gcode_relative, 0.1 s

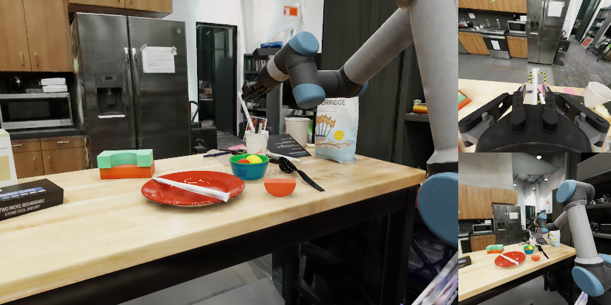R 732 -93 230, 85 -17 -50, -17 -98 4, 38. Camera -35 723 292, 71 -66 -23, -68 -73 -1

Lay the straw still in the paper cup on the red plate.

G91 G1 X3.3 Y-1.4 Z-5.2 A-0.2 B-0.1 C0.1 S32.2
